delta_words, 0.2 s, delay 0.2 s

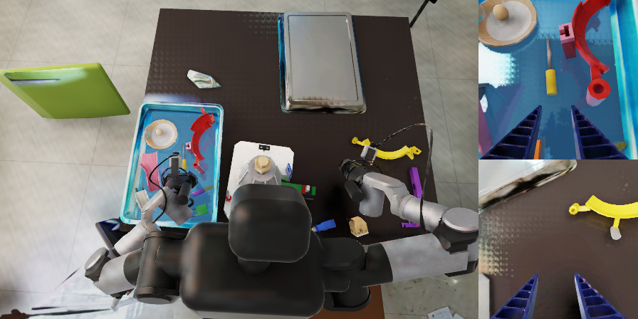R 409 1187 432, 8 73 67, 92 20 -33, 44. L -229 1247 420, -2 73 69, 100 0 4, 37. Camera 1341, -1 94 35, 100 1 0

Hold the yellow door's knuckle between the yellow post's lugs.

R right 46 down 42 away 4 tipaway 5 cw 8 tipright 7 close 1 L left 2 down 13 away 2 ccw 2 close 1
